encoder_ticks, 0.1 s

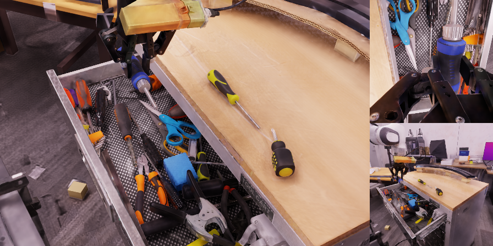R joints 18 4 -4 -134 7 134 -74, 470 137 53, -9 6 -99, -99 11 10, 32. Camera 189 -477 539, 39 62 -68, 85 -53 0
2255,2096,2006,526,2130,3569,1204,32

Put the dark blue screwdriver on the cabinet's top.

2266,2134,2016,600,2126,3532,1226,0
